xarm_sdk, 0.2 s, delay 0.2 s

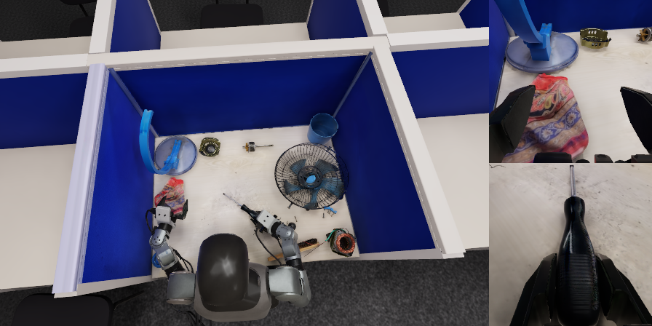R 229 -85 10, 52 66 -54, 78 -62 -1, 31. L 290 223 96, 93 -22 -29, -22 -97 3, 82. Camera 55 -37 1101, 35 -1 -94, -4 -100 0
right.set_servo_cartesian([228.7, -85.5, 10.0, -179.2, -57.1, 50.9])
right.set_gripper_position(326)
left.set_servo_cartesian([290.0, 222.6, 96.4, 173.3, -73.1, -6.6])
left.set_gripper_position(850)

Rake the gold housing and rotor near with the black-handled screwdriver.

right.set_servo_cartesian([279.3, -125.2, 79.8, -195.9, -48.4, 64.5])
right.set_gripper_position(0)
